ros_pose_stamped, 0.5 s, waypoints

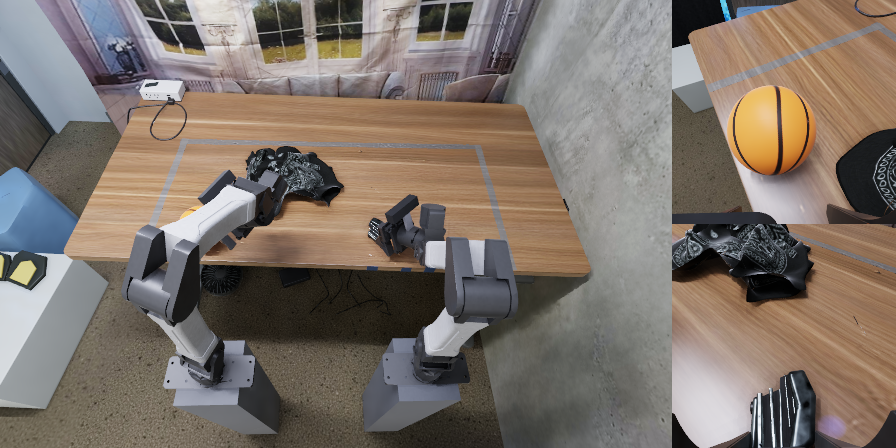R 352 -186 16, 65 56 -51, 66 -75 1, 53. L 321 222 103, 38 68 -63, 87 -49 -1, 74. Camera -187 -11 887, 56 -3 -83, -2 -100 3
right_pose: {position: {x: 0.3523, y: -0.1864, z: 0.0158}, orientation: {x: -0.812, y: -0.306, z: -0.467, w: 0.170}}
right_gripper: {position: 0.0527}
left_pose: {position: {x: 0.3215, y: 0.2224, z: 0.1031}, orientation: {x: -0.781, y: -0.454, z: -0.368, w: 0.220}}
left_gripper: {position: 0.0740}

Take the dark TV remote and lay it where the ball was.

right_pose: {position: {x: 0.3492, y: -0.1883, z: 0.0050}, orientation: {x: -0.820, y: -0.298, z: -0.455, w: 0.176}}
right_gripper: {position: 0.0399}
left_pose: {position: {x: 0.3158, y: 0.2441, z: 0.0372}, orientation: {x: -0.772, y: -0.460, z: -0.360, w: 0.251}}
